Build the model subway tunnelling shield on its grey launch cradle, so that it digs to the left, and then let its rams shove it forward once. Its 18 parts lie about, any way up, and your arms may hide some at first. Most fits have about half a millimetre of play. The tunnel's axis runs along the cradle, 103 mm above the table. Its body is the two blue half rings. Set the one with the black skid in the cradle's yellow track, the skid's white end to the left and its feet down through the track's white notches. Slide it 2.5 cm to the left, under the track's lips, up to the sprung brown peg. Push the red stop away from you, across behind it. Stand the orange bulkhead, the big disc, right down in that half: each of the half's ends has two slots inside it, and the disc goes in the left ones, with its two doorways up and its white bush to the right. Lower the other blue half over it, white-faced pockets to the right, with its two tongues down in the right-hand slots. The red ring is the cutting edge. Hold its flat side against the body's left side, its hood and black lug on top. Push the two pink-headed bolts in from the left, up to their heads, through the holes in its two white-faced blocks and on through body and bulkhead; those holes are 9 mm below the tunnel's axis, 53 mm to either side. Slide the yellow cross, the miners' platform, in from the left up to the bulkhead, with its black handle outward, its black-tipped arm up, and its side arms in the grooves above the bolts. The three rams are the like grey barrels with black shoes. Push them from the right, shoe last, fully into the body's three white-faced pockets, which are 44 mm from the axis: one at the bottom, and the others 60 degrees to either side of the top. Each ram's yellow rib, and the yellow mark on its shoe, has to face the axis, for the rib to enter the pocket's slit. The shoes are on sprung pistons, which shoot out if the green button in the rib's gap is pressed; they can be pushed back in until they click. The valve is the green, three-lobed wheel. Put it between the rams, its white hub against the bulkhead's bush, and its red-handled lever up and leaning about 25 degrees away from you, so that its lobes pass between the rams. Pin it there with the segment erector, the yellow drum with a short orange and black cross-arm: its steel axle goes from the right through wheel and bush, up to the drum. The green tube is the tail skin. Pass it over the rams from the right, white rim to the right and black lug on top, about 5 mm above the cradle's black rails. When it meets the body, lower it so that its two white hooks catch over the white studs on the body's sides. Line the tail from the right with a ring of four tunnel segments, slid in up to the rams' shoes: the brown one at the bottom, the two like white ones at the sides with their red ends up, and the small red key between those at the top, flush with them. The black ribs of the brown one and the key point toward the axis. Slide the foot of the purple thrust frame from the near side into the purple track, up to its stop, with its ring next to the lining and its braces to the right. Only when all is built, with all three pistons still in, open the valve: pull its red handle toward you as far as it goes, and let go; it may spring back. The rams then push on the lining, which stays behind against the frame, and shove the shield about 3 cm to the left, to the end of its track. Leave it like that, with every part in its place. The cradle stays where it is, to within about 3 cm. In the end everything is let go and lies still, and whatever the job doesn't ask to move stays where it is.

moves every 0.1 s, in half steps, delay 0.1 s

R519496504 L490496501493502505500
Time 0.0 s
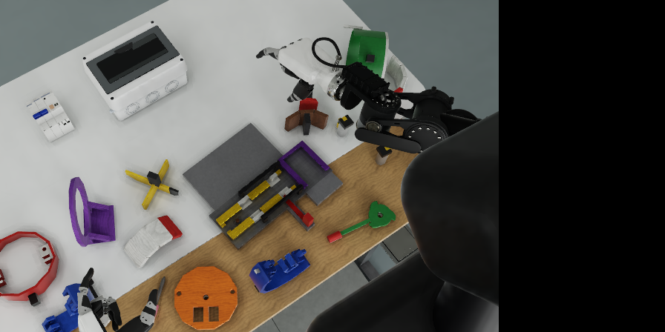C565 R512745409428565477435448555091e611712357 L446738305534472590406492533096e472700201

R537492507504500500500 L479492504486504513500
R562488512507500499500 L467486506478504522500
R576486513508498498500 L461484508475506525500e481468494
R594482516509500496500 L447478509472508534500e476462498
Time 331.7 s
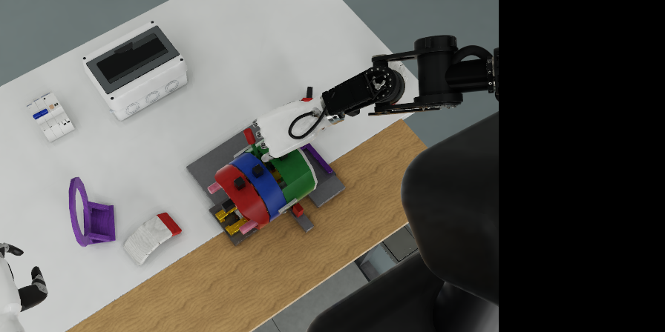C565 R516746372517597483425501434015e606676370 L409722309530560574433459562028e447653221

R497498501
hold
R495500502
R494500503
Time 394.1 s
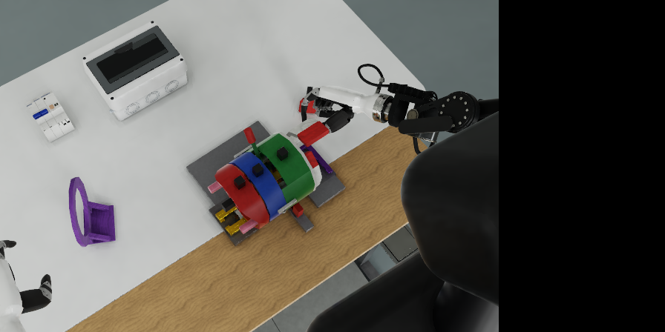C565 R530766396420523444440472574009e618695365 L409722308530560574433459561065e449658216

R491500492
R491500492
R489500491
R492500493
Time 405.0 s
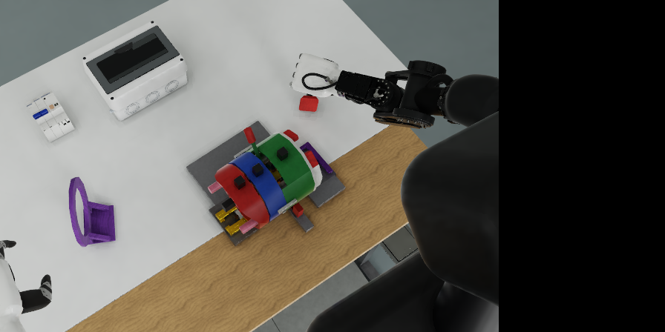C565 R535777426503600496400503505010e592692366 L409722308530560574433459561066e449658216

R510450483471514518493
R510466474463520525493
R514478467455522527493
R515478465451522530493
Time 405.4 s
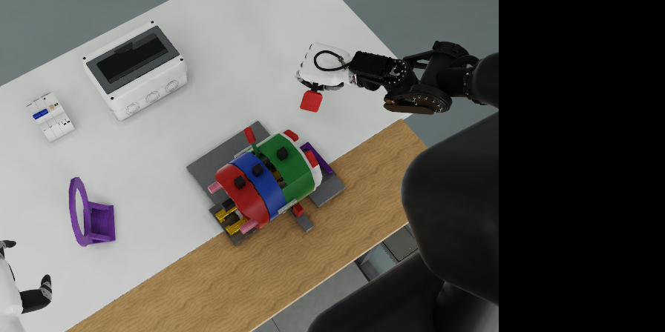C565 R537769421487596474402491517010e601684369 L409722308530560574433459561066e449658216

R520482461450524527493
R523486455450524524493
R519484449449522526493
R519484449449522526493
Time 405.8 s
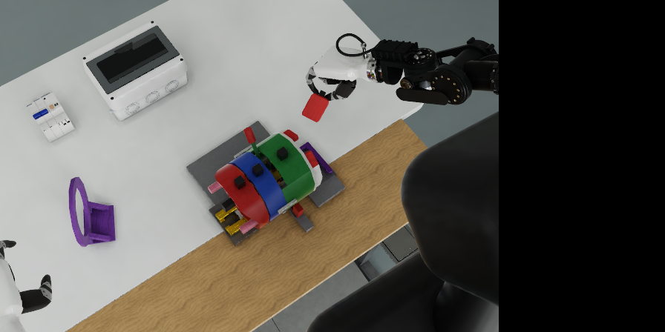C565 R539765412463575446409482538010e611682369 L409722308530560574433459561066e449658216

R519486449450524527493
R518486448450524527493
R519490449451522525493
R517490452455520523493
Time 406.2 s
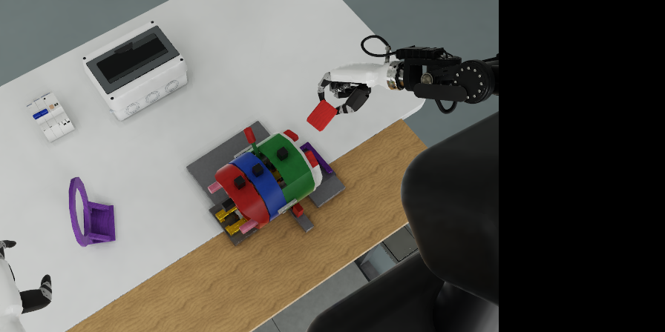C565 R542762401440543432421482559010e620683368 L409722308530560574433459561066e449658216

R514494459459518520493
R509494464463518521493e532522484
R499496465469516519493e527524485
R495500463471512516493
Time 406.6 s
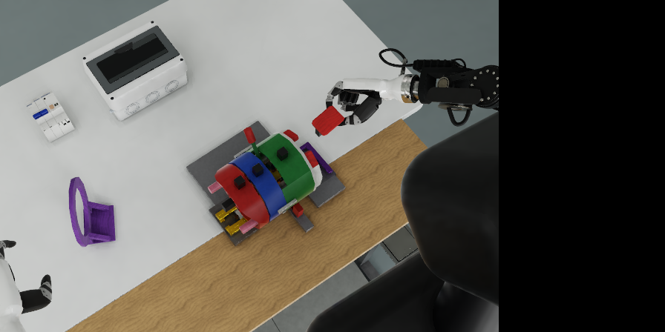C565 R544759394426513434432489573010e627686365 L409722308530560574433459561066e449658216

R481500464481506510493
R470502467487504507493
R478500478494502503493
R492502489
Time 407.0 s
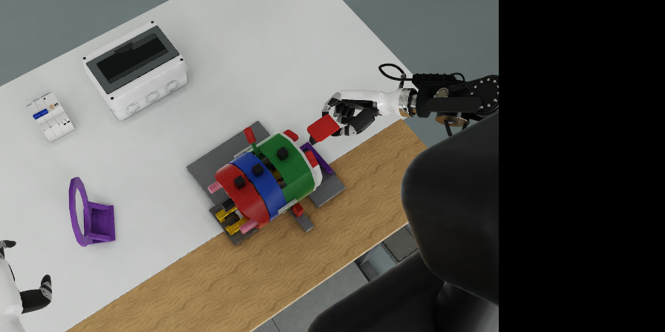C565 R540759388423500437437494577010e628689364 L409722308530560574433459561066e449658216

hold
hold
hold
R494500494
R490500490497500501493
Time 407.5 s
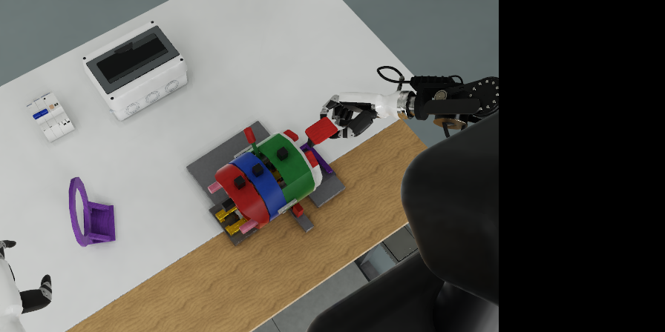C565 R540759387423500437437494577011e628689364 L409722308530560574433459561066e449658216

R486500488
R486502488496498500493
R488500489
R489498491
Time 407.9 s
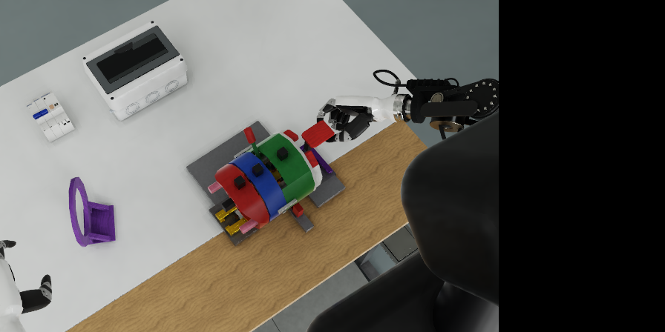C565 R538760385423499437437496577011e627690364 L409722308530560574433459561066e449658216

R488498493
R488498493
R488498493
R489498491
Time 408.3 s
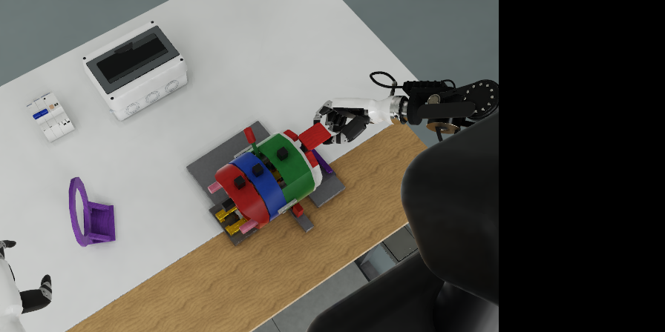C565 R536760384423499436436496577011e626690364 L409722308530560574433459561066e449658216

R492498493
R495498497
hold
hold
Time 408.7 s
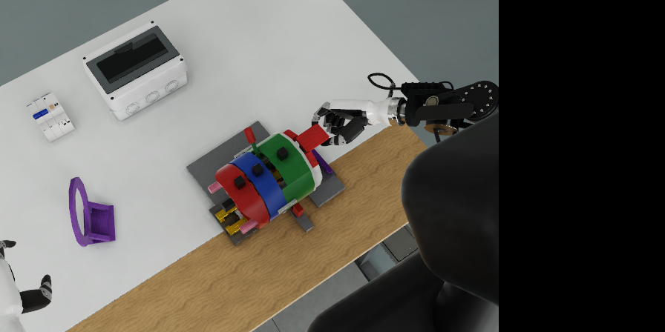C565 R535760383423498436436496577011e626690364 L409722308530560574433459561066e449658216

hold
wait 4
R495500497500500500508
R491500492
R488500489
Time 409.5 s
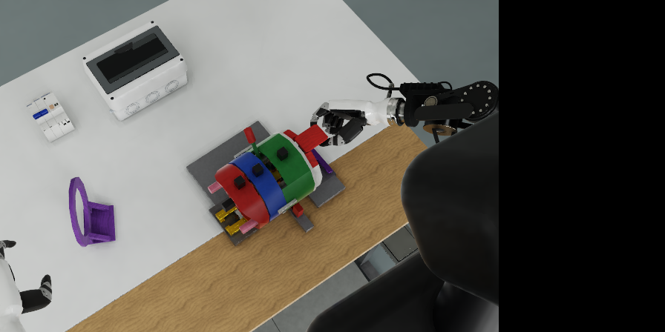C565 R535760383423498436436496577011e626690364 L409722308530560574433459561066e449658216

R488500489
R487500490
R488500489
R491500492
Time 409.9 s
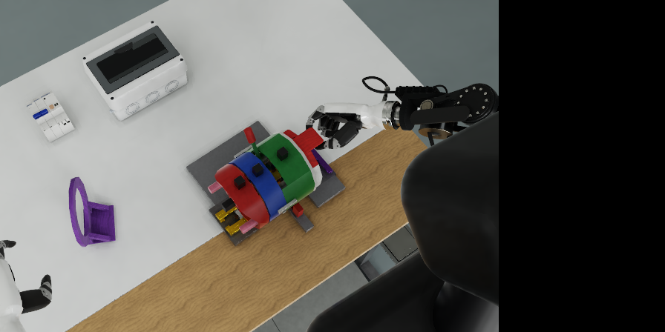C565 R532760381423498436437496577011e625691365 L409722308530560574433459561066e449658216

R496498495
hold
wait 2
R492500493
R486500488
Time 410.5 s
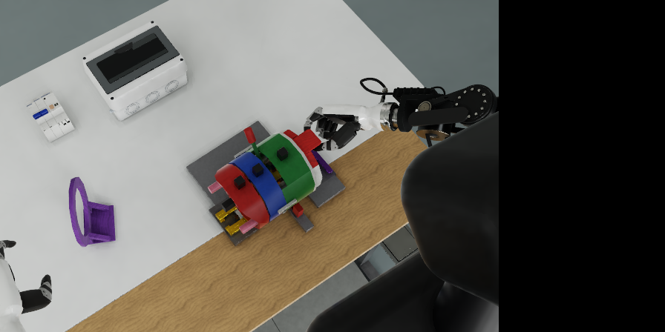C565 R531760380423498436437496577011e624691365 L409722308530560574433459561066e449658216

R481500485
R481500485
R481500485
R481500485
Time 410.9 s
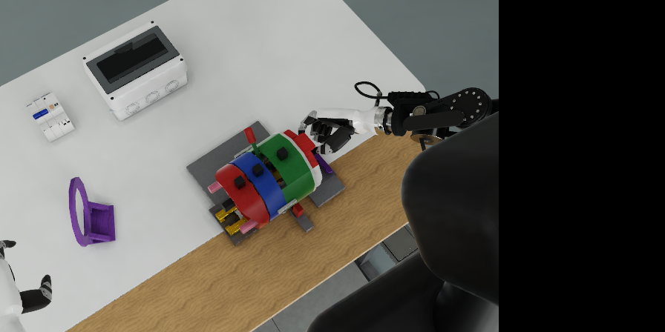C565 R528760378423498436437496577011e623692365 L409722308530560574433459561066e449658216

R488500489
R496500495
hold
hold
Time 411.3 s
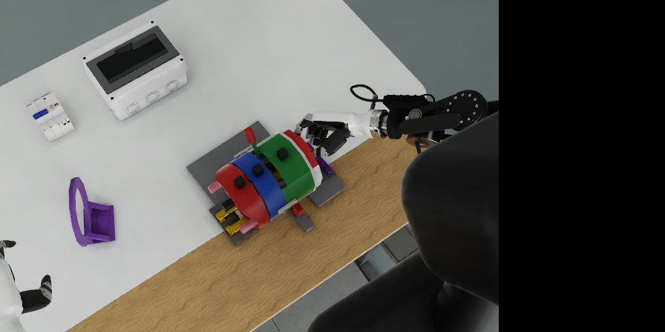C565 R526760376423498436437496577011e622692365 L409722308530560574433459561066e449658216

R501500498500500500520
R501500498500500500520
R500500500500500500511
hold
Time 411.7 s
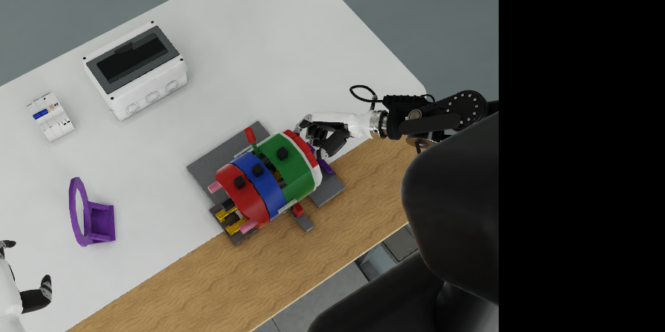C565 R526760376423498436436496577020e622692365 L409722308530560574433459561066e449658216

hold
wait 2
R516500512 L495506509495494493460
R530500524 L493512517492490486460
R551502540503502499500 L498512533494486478480
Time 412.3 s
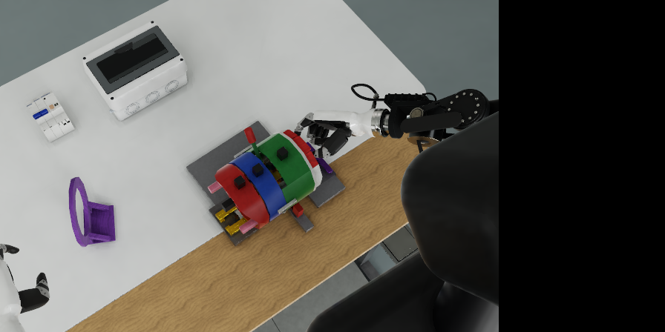C565 R528759377423498436436496577021e623692365 L408724309530561573429463560037e448659217

R560502545505502498500 L499518543492482473500
R574490555521502491500 L500526562490476469500
R580476561535502487500 L501530576491470467500
R582456567548502483500 L508540592490466465500
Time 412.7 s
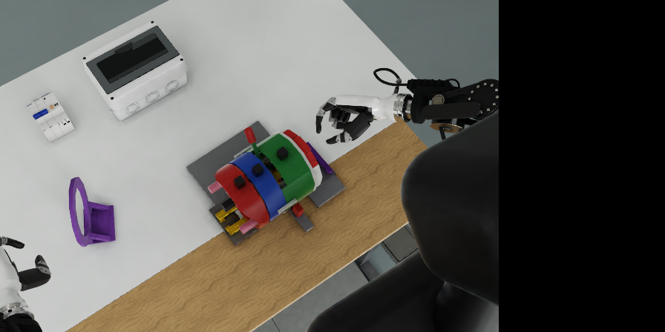C565 R540758387423507437436490576021e629687364 L407730315529561573414483548027e445665223

R582446567556504481500 L510548600489462462500
R585438566556506481500 L518540599489462466500
R589440566555506480500 L523532593486466472500
R590438564555506480500 L524524575485468482500
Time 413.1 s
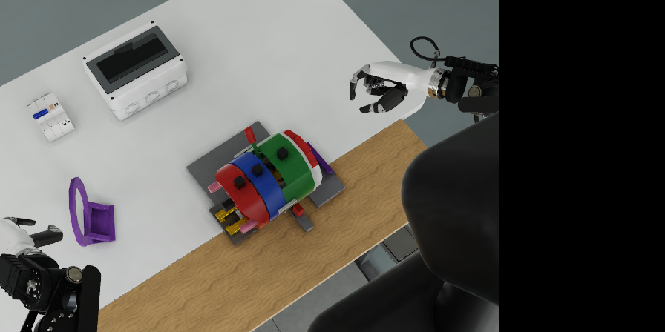C565 R557748400425540448435470570021e640675360 L409742328523564574403511521027e442674242

R588434561555504480500 L504484575488464498500e525392668
R577442555551504483500 L504470578492466507500e546412659
R570452551547506485500 L512476580494470510500e560442646
R558462539540506486500 L524492575501488507500
